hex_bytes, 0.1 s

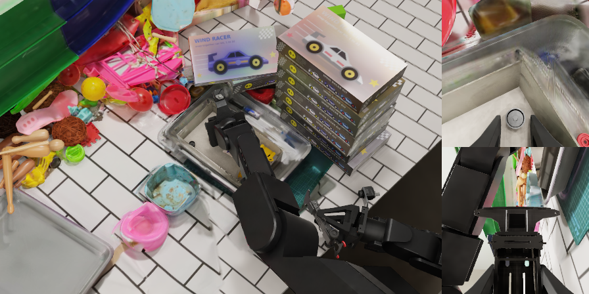R 223 1066 446, -95 0 31, 0 100 0, 35. L -11 1132 750, -30 64 71, 92 1 38, 24. Camera 1151, 0 86 51, 100 0 0

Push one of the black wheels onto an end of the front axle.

800800800800800800FFF7F680080A800800800C38
